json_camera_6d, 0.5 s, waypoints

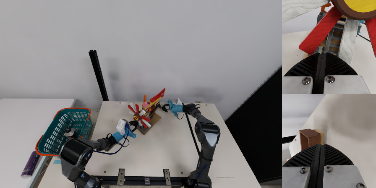R 191 123 994, -67 7 74, 49 79 37, 0. L -36 209 828, 66 -35 66, 75 32 -58, 0. Camera 853, 3 -70 -71
{"right": {"position": [0.191, 0.123, 0.994], "rotation": [0.556, -0.607, 0.568, 0.487, 0.791, 0.370], "gripper": 0.000}, "left": {"position": [-0.036, 0.209, 0.828], "rotation": [0.013, -0.879, -0.477, 0.751, 0.323, -0.575], "gripper": 0.000}}

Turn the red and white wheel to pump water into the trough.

{"right": {"position": [0.189, 0.124, 0.998], "rotation": [0.558, -0.597, 0.576, 0.479, 0.799, 0.363], "gripper": 0.000}, "left": {"position": [-0.033, 0.207, 0.827], "rotation": [0.008, -0.877, -0.481, 0.741, 0.328, -0.586], "gripper": 0.000}}
